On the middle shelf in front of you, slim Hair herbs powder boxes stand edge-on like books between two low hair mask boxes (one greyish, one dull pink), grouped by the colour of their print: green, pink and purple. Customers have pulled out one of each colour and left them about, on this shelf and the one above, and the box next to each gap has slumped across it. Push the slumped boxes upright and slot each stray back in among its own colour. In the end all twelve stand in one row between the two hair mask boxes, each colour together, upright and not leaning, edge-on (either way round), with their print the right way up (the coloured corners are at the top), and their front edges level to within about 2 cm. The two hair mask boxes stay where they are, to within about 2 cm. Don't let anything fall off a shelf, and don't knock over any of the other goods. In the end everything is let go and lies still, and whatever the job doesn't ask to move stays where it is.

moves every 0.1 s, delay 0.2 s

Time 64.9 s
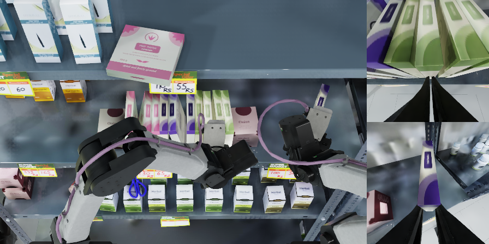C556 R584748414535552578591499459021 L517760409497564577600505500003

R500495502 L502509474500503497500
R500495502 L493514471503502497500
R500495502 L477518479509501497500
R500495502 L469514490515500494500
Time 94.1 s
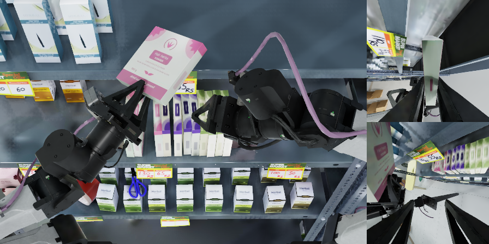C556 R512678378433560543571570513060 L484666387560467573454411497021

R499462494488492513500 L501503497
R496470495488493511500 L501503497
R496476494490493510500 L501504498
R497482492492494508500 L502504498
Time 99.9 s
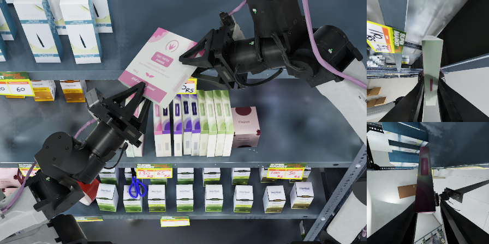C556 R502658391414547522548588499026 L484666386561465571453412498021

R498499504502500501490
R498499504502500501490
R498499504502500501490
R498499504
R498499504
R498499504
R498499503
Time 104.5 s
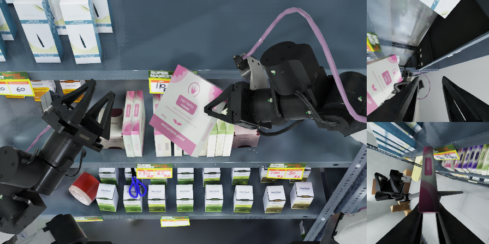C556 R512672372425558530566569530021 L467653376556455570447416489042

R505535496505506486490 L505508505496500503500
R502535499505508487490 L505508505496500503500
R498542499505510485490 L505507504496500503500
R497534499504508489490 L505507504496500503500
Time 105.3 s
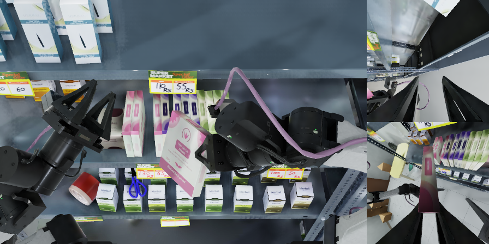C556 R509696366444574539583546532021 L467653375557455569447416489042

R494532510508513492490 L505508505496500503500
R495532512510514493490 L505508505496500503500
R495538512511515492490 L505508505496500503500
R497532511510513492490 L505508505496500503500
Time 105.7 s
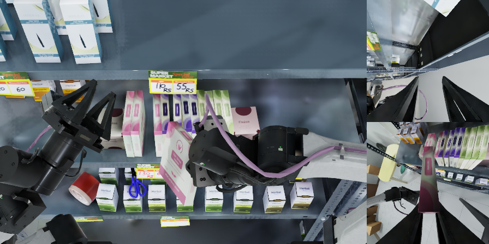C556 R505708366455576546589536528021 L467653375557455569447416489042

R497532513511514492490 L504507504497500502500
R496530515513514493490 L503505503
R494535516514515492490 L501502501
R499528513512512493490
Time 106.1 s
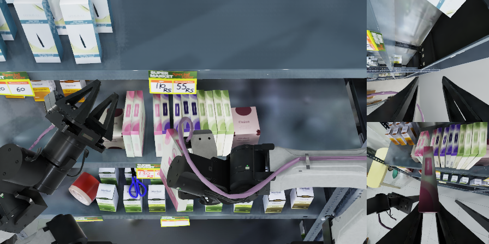C556 R500719367465575556594528522021 L468655376558458570449415492042

R496525514513513492490
R493522516514513492490
R486525518515514491490
R479522518514513491490
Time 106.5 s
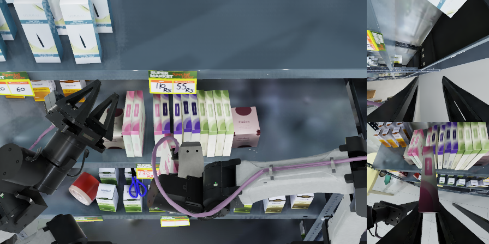C556 R496731369476573564597518515021 L468655376558458570449415492042

R475514517514512492490
R476507516513511493490 L500501502
R483504515512509491490
R493503513510508490490
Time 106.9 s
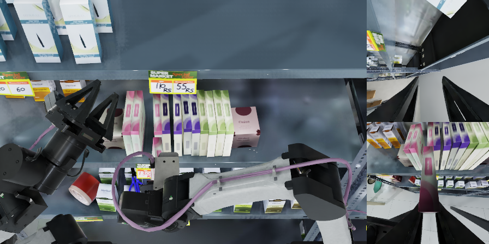C556 R483741373486569571599513506021 L468655376558459570449415492042

R499502511509506489490
R504500510508505488490
R507499509507504488490
R510499509507504489490
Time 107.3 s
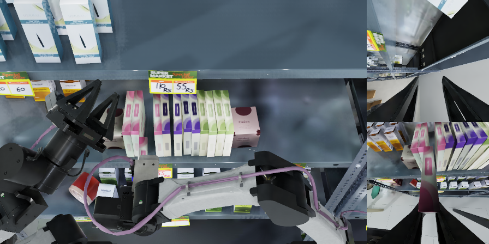C556 R475745374491567574599511502021 L469655377558459571449415492042

R512499510507503490490
R512500511507503490490
R512500512507503490490
R511500513507503490490
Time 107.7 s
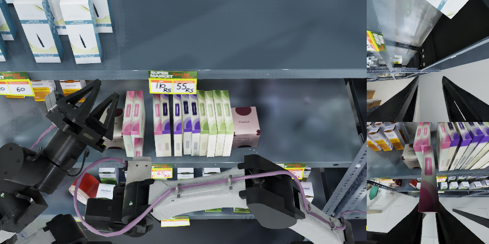C556 R473746375492566574600510501021 L468655377557459571449415492042

R512499513507503491490
R513497511506502491490
R514495510506502491490
R514494509506502491490
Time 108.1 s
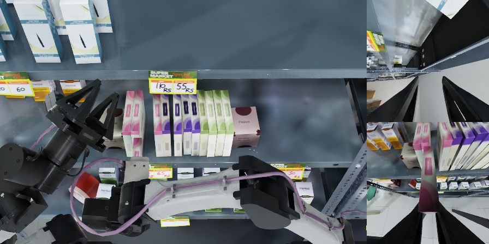C556 R472748376494566575600509500021 L468655377557459571449415492042

R514494508506502491490
R515495508506502491490
R516496508506502491490
R515496507506502491490
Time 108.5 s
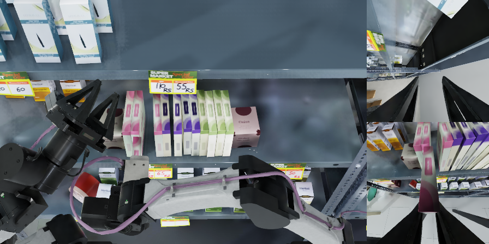C556 R472747376493566575600510500021 L469655377558459570449415492042

R516496507506502490490
R516496507506502490490
R516496508506502490490
R515496508506502491490
R515495508506502491490
R515495508506502491490
R516495507506502491490
R515495508506502491490
R515495507506502491490
R515495507506502491490
R515495508506502491490
R515495508506502491490
R515495508506502491490
R515495508506502491490
R515496508506502491490
R514496507506501492490
R513497505504501493490
R511498503503501494490
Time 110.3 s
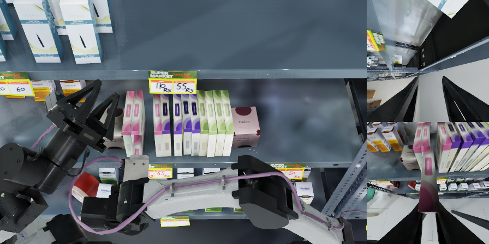C556 R473747378496564576600507500021 L469655377558459570449415492042

R511498502503501494490
R511499502503501494490
R510499502503501494490
R510499502502501495490
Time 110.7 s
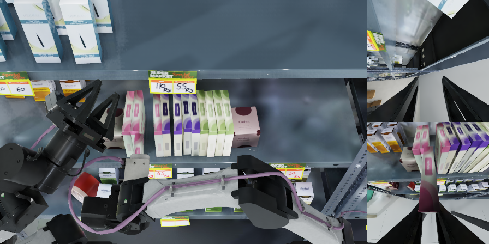C556 R473747378496564577600507500021 L469655377558459570449415492042

R510499502502501495490
R509499502502501495490
R509499502502501495490
R512499503502501494490
R514499504502501494490
R515499507502502494490
R516499510502503494490
R517499511502503494490
R517499511502503494490
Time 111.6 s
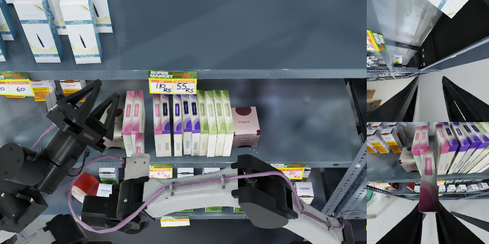C556 R474747379497564577600506499021 L469655377558459570449415492042

R517499510502503494490
R517499510502503494490
R508499514503499496490
R500500520505495498490
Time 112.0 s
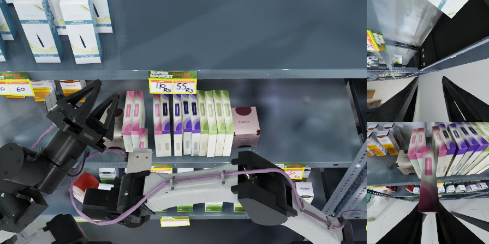C556 R475747382499564577600506496021 L469655377558459570449415492042

R499501524506494498490
R500497526507494498490
R500491531509496500490
R500489534510498501490
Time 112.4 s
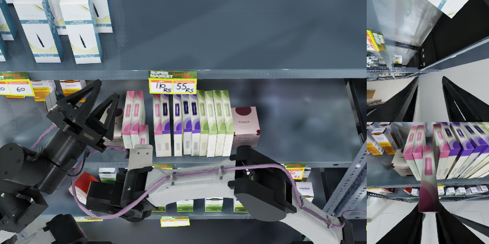C556 R475751389499562579600503499021 L469655377558459570449415492042

R501491536510499502490
R502492536510499502490
R502495532509499501490
R502497528507499500490
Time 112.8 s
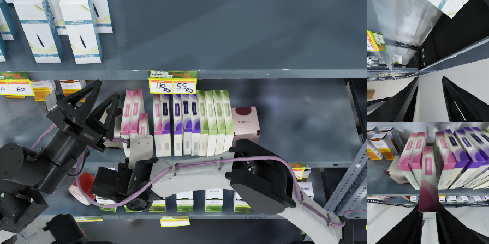C556 R475753400498556583600503500021 L469655377558459570449415492042

R503500524506499499490
R504504523505500498490
R503504515504499498514
R502504507503499498514
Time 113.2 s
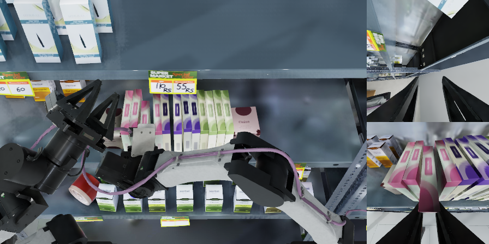C556 R476753408498552585600505500021 L469655377558459570449415492042

R502505501502499497511
R504507497500499496500
R505509496499499495500
R505509496499499495500
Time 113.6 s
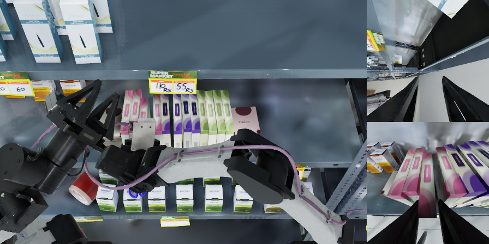C556 R475752411497549587600507499033 L469655377558459570449415492042

R505509486499499495500
R504509476499499495500
R505513469499499495500
R506517464498499495500
R508523471498500495485
R511527481498501495485
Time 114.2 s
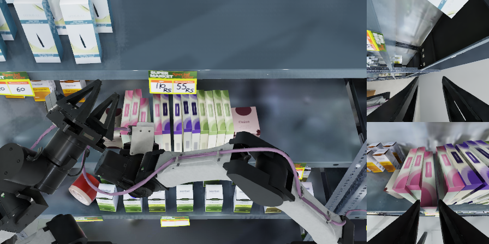C556 R474753405496549587600507501033 L469655377558459570449415492042

R512526495499501495480
R514527505499501494488
R512521513499501495494
R510514520499501496500
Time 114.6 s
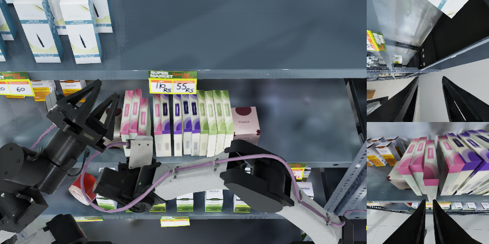C556 R474757401496549587600507501005 L469655377558459570449415492042

R508511521499500496500
R506511518498499495500
R504512512498498495500
R502512507497497495500
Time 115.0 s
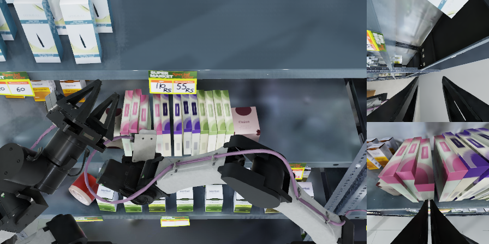C556 R476757409498548588600507498003 L469655377558459570449415492042

R501511503497497496500
R501511500497497497500
R500511490497498497500
R501511480496498497500
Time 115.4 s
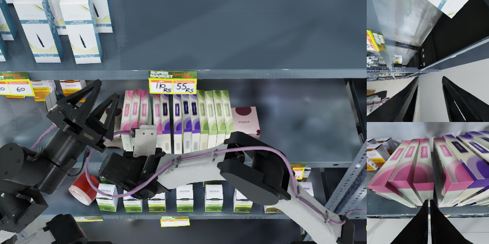C556 R476758411499547588600505499003 L469655377558459570449415492042

R502511471496498497505
R505510465496498496505
R512499458497499495512
R522488456497500493511
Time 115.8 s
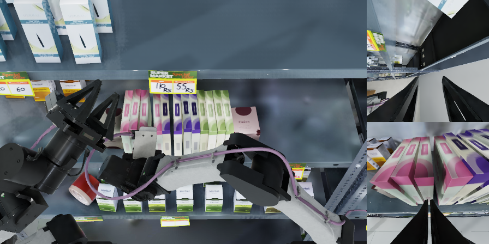C556 R475758407497548588600506500005 L469655377558459570449415492042

R529476456498502493516
R531463458499502494510
R529464465500503495510
R529472472499503494506
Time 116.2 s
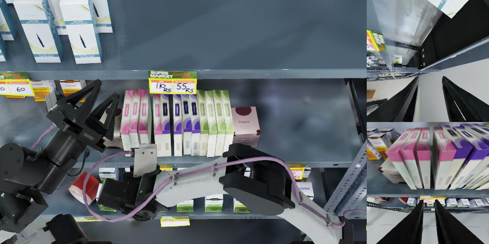C556 R478755394498550587600502501025 L469655377558459570449415492042

R525484483499503494500
R519490491499502495500
R514490495500501497500
R511489496
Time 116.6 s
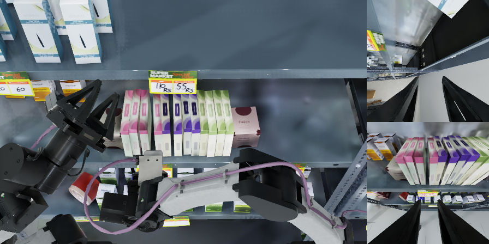C556 R482751387501551586600499500030 L469655377558459570449415492042

R510489497
R510489497
R510489497
R510489497
R510489497
R510490497
R510490497
R510490497
R510490497
R510490497
R509491497
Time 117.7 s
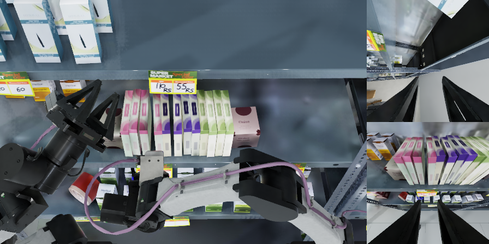C556 R483750387501550586600500499030 L469655377558459570449415492042

R507496498
R505500499
R504503499
R503504499
